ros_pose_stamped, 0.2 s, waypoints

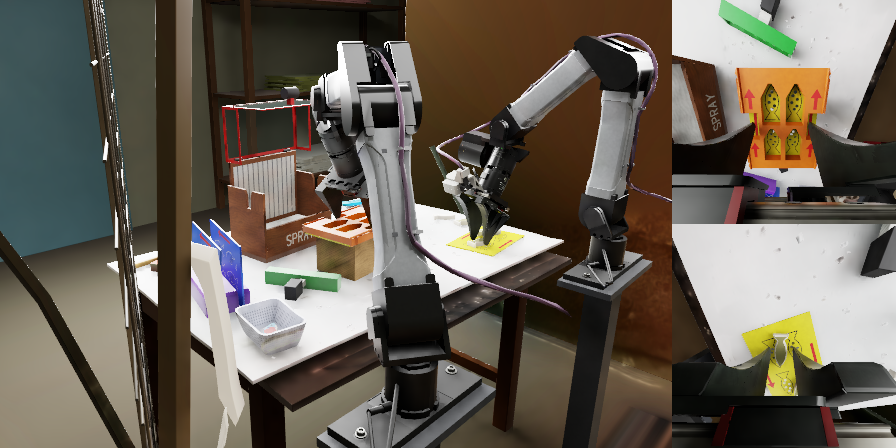R 253 -263 23, 12 49 -87, 97 -23 0, 35. L 362 20 111, 3 -51 -86, -100 -7 1, 85. Camera -345 777 427, 68 -67 -31, -71 -71 -1
right_pose: {position: {x: 0.2530, y: -0.2635, z: 0.0233}, orientation: {x: -0.756, y: -0.600, z: -0.204, w: 0.161}}
right_gripper: {position: 0.0352}
left_pose: {position: {x: 0.3621, y: 0.0198, z: 0.1115}, orientation: {x: 0.707, y: -0.656, z: 0.192, w: 0.181}}
left_gripper: {position: 0.0849}

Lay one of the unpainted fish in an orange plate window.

right_pose: {position: {x: 0.2531, y: -0.2635, z: 0.0233}, orientation: {x: -0.756, y: -0.600, z: -0.204, w: 0.161}}
right_gripper: {position: 0.0358}
left_pose: {position: {x: 0.3601, y: 0.0213, z: 0.1347}, orientation: {x: 0.701, y: -0.657, z: 0.214, w: 0.176}}
left_gripper: {position: 0.0838}
